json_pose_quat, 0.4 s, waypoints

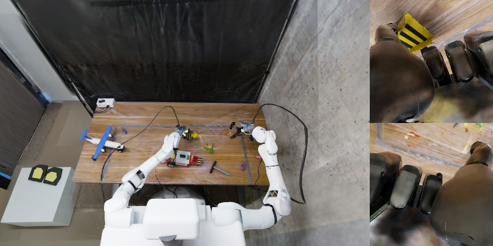R 554 -377 249, -4 34 -94, -98 16 10, 66, tips -35 -124 241, -33 -202 243, -7 -144 142, 13 -146 138, 32 -150 128. L 646 -89 55, 1 -26 -97, 100 5 -1, 47, tips -37 141 234, -38 201 235, -12 152 144, 5 158 133, 24 162 123. Camera -106 -29 1373, 55 -2 -83, -2 -100 2
{"right": {"position": [0.554, -0.377, 0.249], "rotation": [0.093, -0.631, 0.756, 0.145], "gripper": 0.066, "thumb": [-0.035, -0.124, 0.241], "index": [-0.033, -0.202, 0.243], "middle": [-0.007, -0.144, 0.142], "ring": [0.013, -0.146, 0.138], "little": [0.032, -0.150, 0.128]}, "left": {"position": [0.646, -0.089, 0.055], "rotation": [0.092, 0.684, 0.718, -0.093], "gripper": 0.047, "thumb": [-0.037, 0.141, 0.234], "index": [-0.038, 0.201, 0.235], "middle": [-0.012, 0.152, 0.144], "ring": [0.005, 0.158, 0.133], "little": [0.024, 0.162, 0.123]}}

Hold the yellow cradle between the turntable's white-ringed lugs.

{"right": {"rotation": [0.093, -0.631, 0.757, 0.144], "gripper": 0.068}, "left": {"position": [0.627, -0.029, 0.081], "rotation": [0.096, 0.676, 0.724, -0.101], "gripper": 0.000}}
